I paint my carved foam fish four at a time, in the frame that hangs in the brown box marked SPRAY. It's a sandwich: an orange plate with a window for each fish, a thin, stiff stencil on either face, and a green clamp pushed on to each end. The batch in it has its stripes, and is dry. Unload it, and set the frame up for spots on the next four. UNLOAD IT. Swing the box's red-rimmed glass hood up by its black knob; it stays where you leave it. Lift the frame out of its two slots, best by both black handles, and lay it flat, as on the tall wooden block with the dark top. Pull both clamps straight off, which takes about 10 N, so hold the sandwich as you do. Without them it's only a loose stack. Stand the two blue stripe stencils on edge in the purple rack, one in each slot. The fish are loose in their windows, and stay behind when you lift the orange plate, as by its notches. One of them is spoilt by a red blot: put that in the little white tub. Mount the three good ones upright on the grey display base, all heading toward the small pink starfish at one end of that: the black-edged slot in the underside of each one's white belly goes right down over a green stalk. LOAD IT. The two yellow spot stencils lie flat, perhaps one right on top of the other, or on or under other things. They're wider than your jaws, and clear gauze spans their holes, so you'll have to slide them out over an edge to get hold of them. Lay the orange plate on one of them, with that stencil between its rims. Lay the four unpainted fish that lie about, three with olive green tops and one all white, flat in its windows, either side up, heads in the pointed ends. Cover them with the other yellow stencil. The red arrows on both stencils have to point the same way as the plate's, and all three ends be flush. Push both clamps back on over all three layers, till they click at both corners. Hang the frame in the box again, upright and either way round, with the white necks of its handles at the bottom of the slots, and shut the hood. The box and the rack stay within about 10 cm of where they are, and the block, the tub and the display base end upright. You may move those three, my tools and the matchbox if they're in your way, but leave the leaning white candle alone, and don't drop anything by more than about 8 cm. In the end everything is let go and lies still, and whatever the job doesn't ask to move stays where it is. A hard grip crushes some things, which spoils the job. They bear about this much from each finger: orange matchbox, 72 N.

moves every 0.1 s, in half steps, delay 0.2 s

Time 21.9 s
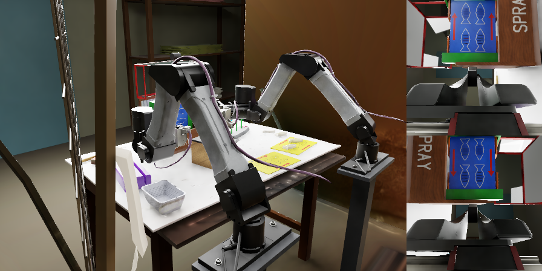C518 R493581560401500484500400499022 L453582517509500600500600500022

R499476497503498502490 L503472502504500505490
R499466494506498506490 L503462502506500506490
R499454494507498507490 L503450502506500509490
R499444494509498508490 L504440500508500510490
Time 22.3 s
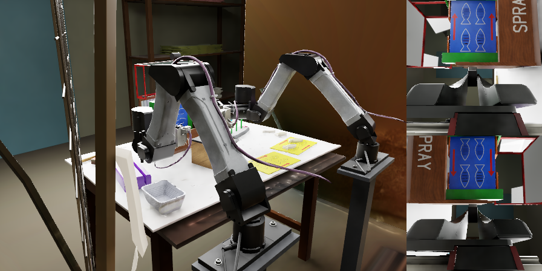C518 R493581560401500484500400499022 L453582517509500600500600500022

R500432496510498511490 L504428500511500512490
R500422496513498513490 L504418500512500515490
R500412496514498516490 L504408500514500516490
R500402496515498517490 L506398502515498517490
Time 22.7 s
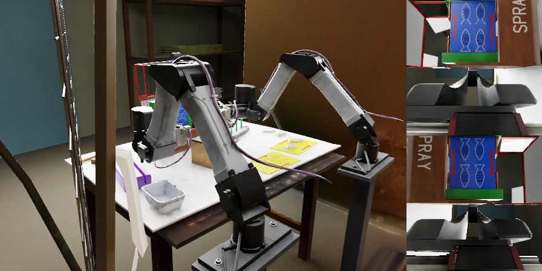C518 R493581560401501484499400500022 L453581517509500600501600500022

R500402496515498517490 L504398500517498518490
R500408496514498516490 L506404502514500519490
R500420496512498515490 L504414500512500518490
R499426494513500513490 L504420500514500516490
